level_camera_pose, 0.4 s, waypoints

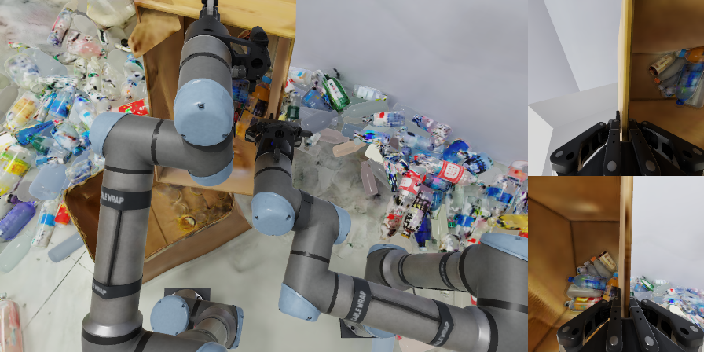R 24 725 393, 3 47 88, 99 10 -9, 10. L -100 489 497, -8 34 94, -18 92 -35, 10. Camera 1444, 0 95 32, 100 0 0
R506681348503547588599510491010 L475622374492534594482592465010

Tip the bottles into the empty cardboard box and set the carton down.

R470687357490532594599510507000 L436626369479519596487597478000
